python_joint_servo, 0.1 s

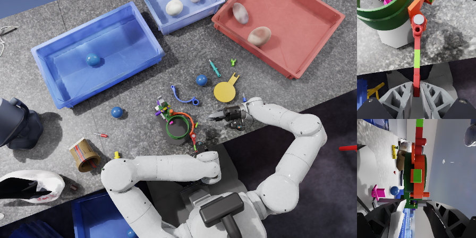R joints -12 -27 -40 -78 -50 -32 -74, 395 -178 151, 23 97 3, -3 -3 100, 30. L joints -13 -77 11 -127 -172 -13 81, 242 -47 168, 26 -3 -97, -22 -97 -3, 8. Camera 191 77 1257, 22 -10 -97, -41 -91 0
right.servo_j([-0.216, -0.479, -0.699, -1.370, -0.879, -0.556, -1.285])
right.gripper.move(0.030)
left.servo_j([-0.232, -1.348, 0.199, -2.211, -2.995, -0.218, 1.422])
left.gripper.move(0.008)

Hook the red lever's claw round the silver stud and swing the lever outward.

right.servo_j([-0.218, -0.478, -0.697, -1.370, -0.880, -0.557, -1.284])
right.gripper.move(0.029)
left.servo_j([-0.249, -1.329, 0.211, -2.231, -2.999, -0.204, 1.407])
left.gripper.move(0.000)
